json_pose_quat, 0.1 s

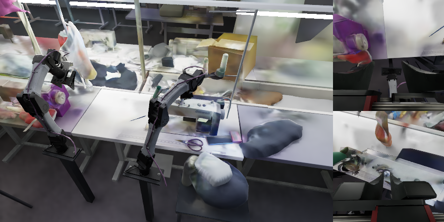R 422 -404 268, 61 36 -71, 39 -91 -13, 19. L 274 329 316, 49 1 -87, 4 -100 0, 87. Camera -550 -563 1044, 71 20 -67, 27 -96 0
{"right": {"position": [0.422, -0.404, 0.268], "rotation": [0.135, -0.910, -0.164, -0.357], "gripper": 0.019}, "left": {"position": [0.274, 0.329, 0.316], "rotation": [0.003, -0.967, -0.018, -0.254], "gripper": 0.087}}

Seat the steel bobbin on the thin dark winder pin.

{"right": {"position": [0.422, -0.400, 0.270], "rotation": [0.146, -0.904, -0.170, -0.365], "gripper": 0.000}}
